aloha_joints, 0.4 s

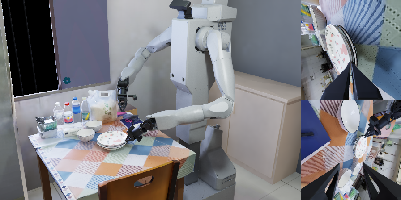R joints -9 -63 43 108 45 21 21, 470 -198 152, 37 65 -67, 33 58 74, 59. L joints 15 32 -42 -85 -59 -18 29, 579 69 51, 46 -58 -67, -44 51 -74, 4. Torso joints -205. Base. Camera 1303 1523 911, -50 -80 -34, -85 53 0
[0.255, 0.560, -0.728, -1.492, -1.033, -0.311, 0.506, 0.04, -0.163, -1.107, 0.755, 1.889, 0.787, 0.373, 0.372, 0.66, -0.205, 0.000, 0.000, 0.000]

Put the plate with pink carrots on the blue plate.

[0.259, 0.557, -0.732, -1.486, -1.041, -0.307, 0.499, 0.21, -0.163, -1.107, 0.755, 1.889, 0.787, 0.373, 0.372, 0.67, -0.205, 0.000, 0.000, 0.000]
